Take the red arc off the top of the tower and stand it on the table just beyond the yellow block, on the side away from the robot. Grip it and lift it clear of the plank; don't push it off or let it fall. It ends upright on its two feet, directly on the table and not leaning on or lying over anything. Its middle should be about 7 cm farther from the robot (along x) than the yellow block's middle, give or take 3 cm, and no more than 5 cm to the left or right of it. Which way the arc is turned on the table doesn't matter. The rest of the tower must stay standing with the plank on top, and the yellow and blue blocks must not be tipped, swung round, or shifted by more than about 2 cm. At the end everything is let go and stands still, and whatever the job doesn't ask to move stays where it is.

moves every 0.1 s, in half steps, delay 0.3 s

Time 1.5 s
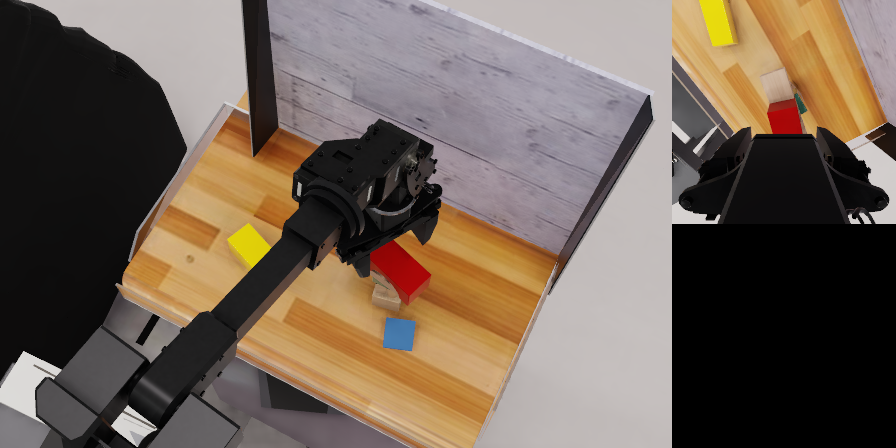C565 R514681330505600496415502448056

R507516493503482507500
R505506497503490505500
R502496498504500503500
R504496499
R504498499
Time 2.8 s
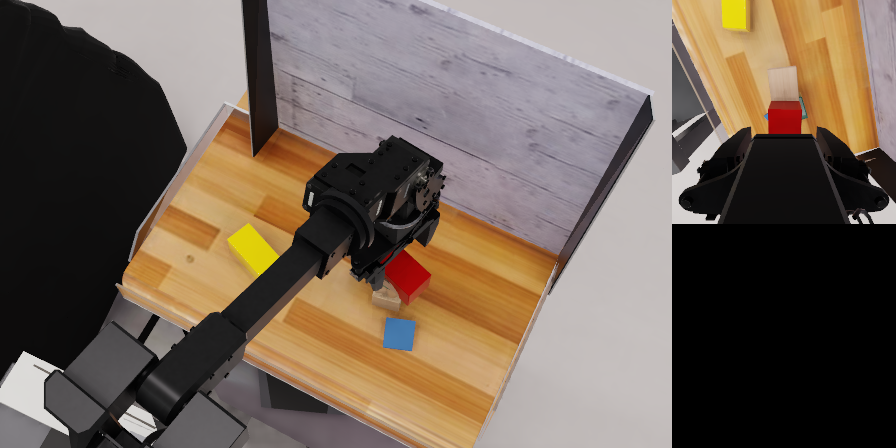C565 R515684329503600499427501432056

R505500497
R505500497
R505500497
R504500499
R505500497
R504500499
R504500499
R504500499
R504498499
R504498499
R505500497
hold
R504498499
R504498499
hold
R505516495
R510532492499506504500
R507536493497506504500
R505532495
R503522496498502502491
R503516496500502502491
R503510496500502502460
R503508496498502502460
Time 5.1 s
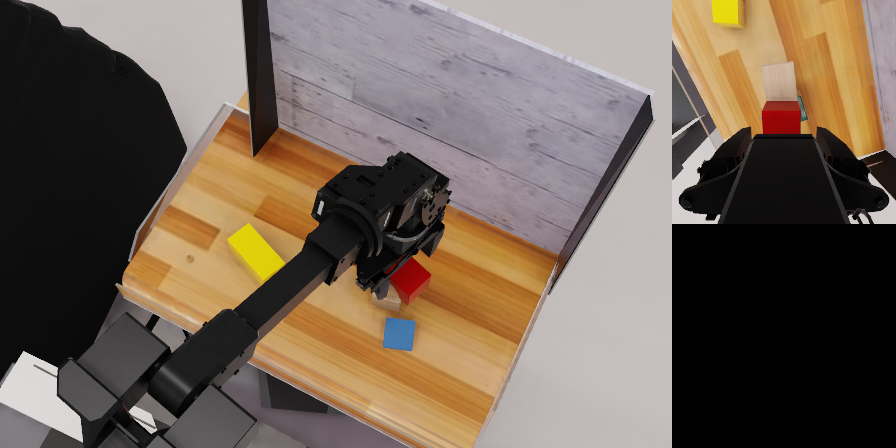C565 R516689329502600499426501433054

R502506498498502500466
R502506498498502502471
R502504498500502502471
R500506498500502502471
R500474502502500498490
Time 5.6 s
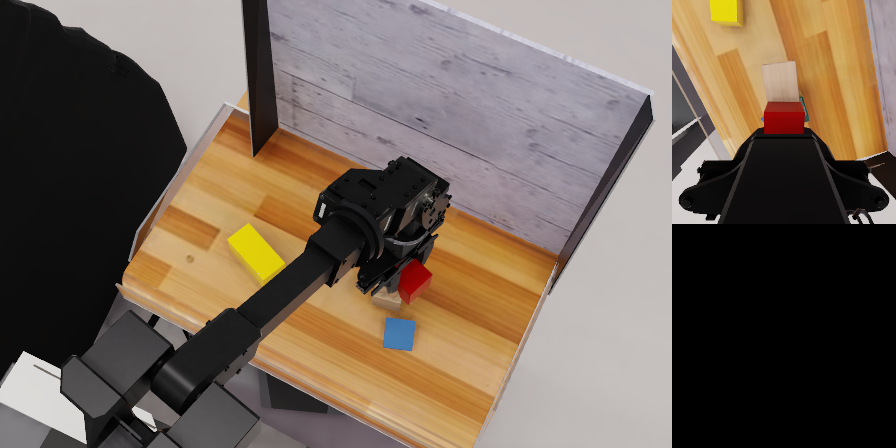C565 R516690328502600499426501433030

R495442503505500495490
R477442522
R463450544505500497490
R464470538
R459488543
R453500550
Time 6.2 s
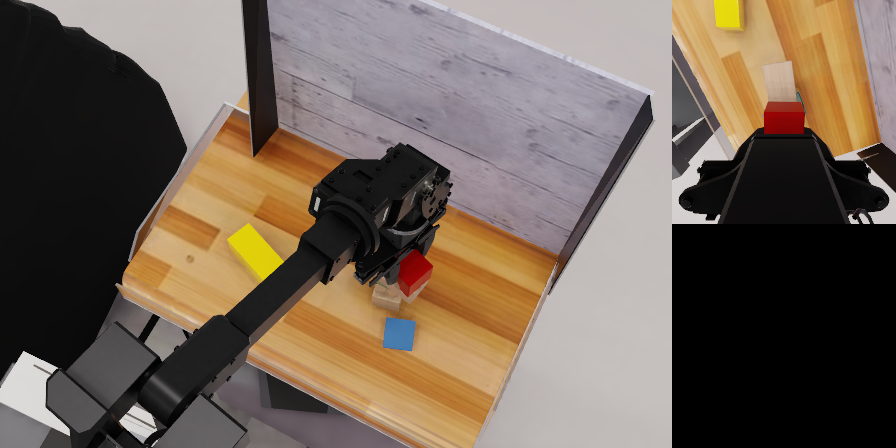C565 R515684330503600500424502435030

R444502558
R460504539
R462514537
R458518547498500502490
R446524557
